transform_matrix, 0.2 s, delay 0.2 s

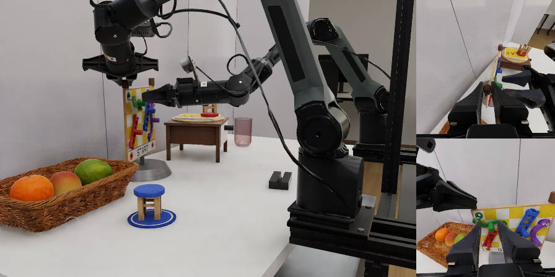R 473 114 214, 90 42 -7, 41 -90 -11, 33. L 502 166 257, 49 -72 -49, -83 -56 0, 16. Camera -123 877 282, 48 -86 -18, -87 -49 0
right matrix: 0.110 0.414 0.904 0.473 -0.076 -0.903 0.423 0.114 0.991 -0.115 -0.068 0.214; gripper: 0.033
left matrix: 0.275 -0.826 0.491 0.502 -0.410 -0.563 -0.717 0.166 0.870 -0.004 -0.494 0.257; gripper: 0.016

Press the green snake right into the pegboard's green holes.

right matrix: 0.130 0.410 0.903 0.485 -0.047 -0.907 0.419 0.117 0.990 -0.097 -0.098 0.199; gripper: 0.032
left matrix: 0.275 -0.826 0.492 0.502 -0.410 -0.564 -0.717 0.166 0.870 -0.004 -0.493 0.257; gripper: 0.000
